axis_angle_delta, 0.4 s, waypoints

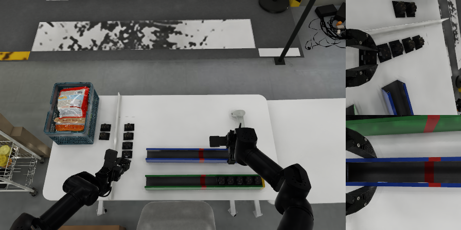R 487 -278 39, 0 0 -100, 100 -5 0, 62. L 470 255 60, 58 -21 -79, -34 -94 -1, 32. Camera 70 6 1362, 45 0 -90, -4 -100 -1

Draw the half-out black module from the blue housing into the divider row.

right position: 0.0 0.0 0.0; rotation: -0.38 -0.01 -0.93 0.1; gripper: 2.1
left position: 0.1 -0.2 -1.6; rotation: -0.05 0.01 1.00 13.8; gripper: 0.0
